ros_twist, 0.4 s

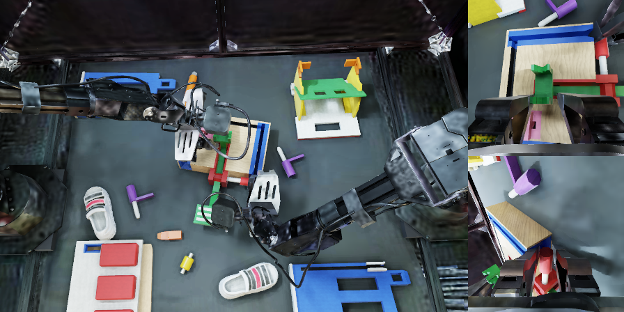R 40 -62 27, 75 20 -63, -65 13 -75, 16. L 136 23 79, 7 -55 -84, -97 17 -19, 24. Camera -231 -17 837, 39 0 -92, -3 -100 -1

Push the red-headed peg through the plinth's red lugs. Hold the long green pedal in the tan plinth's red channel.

right_twist: {linear: {x: -0.006, y: 0.005, z: -0.008}, angular: {x: -0.03, y: -0.02, z: 0.00}}
right_gripper: {position: 0.000}
left_twist: {linear: {x: -0.003, y: 0.000, z: 0.001}, angular: {x: 0.00, y: 0.00, z: 0.00}}
left_gripper: {position: 0.023}
